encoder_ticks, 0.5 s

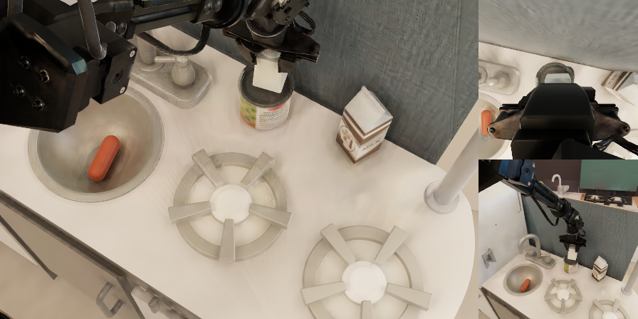R joints -6 32 7 9 38 -24, 408 -32 133, 25 5 -97, 20 -98 0, 28. Camera 46 -211 724, 37 22 -90, 52 -86 0
1981,2407,2125,2150,2479,1773,28

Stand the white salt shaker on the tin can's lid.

1992,2424,2095,2139,2495,1787,0
